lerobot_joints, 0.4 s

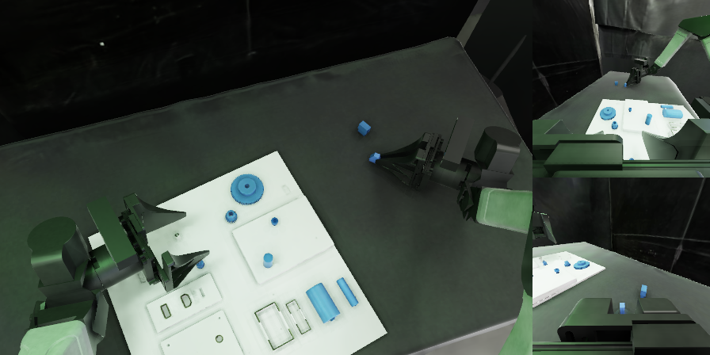R joints -30 127 63 36 -74 -28, 463 -338 15, 70 70 -14, 71 -70 1, 7. L joints -7 108 57 25 66 21, 404 46 100, 24 -95 -17, -97 -25 3, 73. Camera 166 9 772, 40 -15 -90, -32 -95 1
{"right_j1.pos": -30.3, "right_j2.pos": 127.2, "right_j3.pos": 62.5, "right_j4.pos": 36.0, "right_j5.pos": -73.7, "right_j6.pos": -28.4, "right_grip.pos": 9, "left_j1.pos": -7.3, "left_j2.pos": 108.0, "left_j3.pos": 57.0, "left_j4.pos": 25.5, "left_j5.pos": 66.2, "left_j6.pos": 21.4, "left_grip.pos": 99}

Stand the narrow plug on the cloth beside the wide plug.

{"right_j1.pos": -30.4, "right_j2.pos": 127.5, "right_j3.pos": 62.3, "right_j4.pos": 36.3, "right_j5.pos": -73.3, "right_j6.pos": -28.1, "right_grip.pos": 41, "left_j1.pos": -7.3, "left_j2.pos": 108.0, "left_j3.pos": 57.0, "left_j4.pos": 25.4, "left_j5.pos": 66.2, "left_j6.pos": 21.4, "left_grip.pos": 100}
